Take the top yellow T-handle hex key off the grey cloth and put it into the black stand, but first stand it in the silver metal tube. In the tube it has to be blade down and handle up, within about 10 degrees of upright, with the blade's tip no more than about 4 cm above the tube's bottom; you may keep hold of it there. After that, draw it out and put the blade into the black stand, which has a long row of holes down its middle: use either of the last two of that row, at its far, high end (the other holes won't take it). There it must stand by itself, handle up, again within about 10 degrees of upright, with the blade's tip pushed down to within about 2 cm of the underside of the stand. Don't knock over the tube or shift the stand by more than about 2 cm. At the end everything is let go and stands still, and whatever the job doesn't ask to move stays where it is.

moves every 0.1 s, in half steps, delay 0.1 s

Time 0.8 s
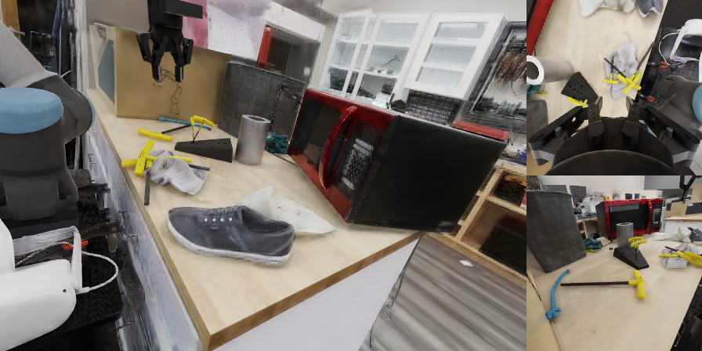C522 R443519421512599507430513429048

R452582490512594488500
R456588491512590488500
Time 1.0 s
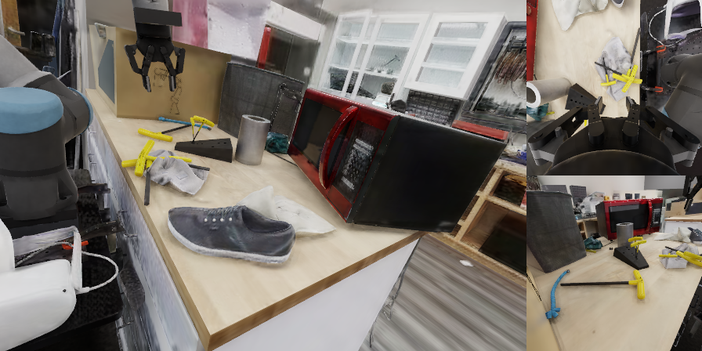C522 R439526420518598506413519454048

R456594491512586490500
R466604491511572492500
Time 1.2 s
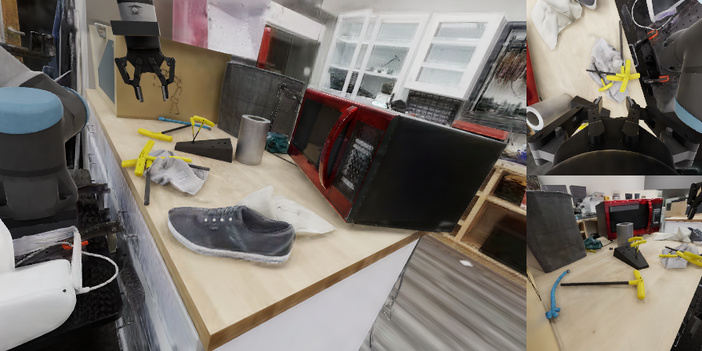C522 R435534420523597504405523481048

R476608492507558493500
R493588495504532497500
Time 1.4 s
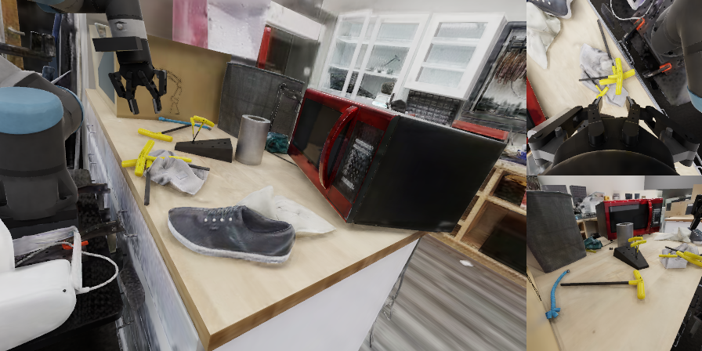C522 R432543419526596502404526503048

R502566498502514498500
R504532499
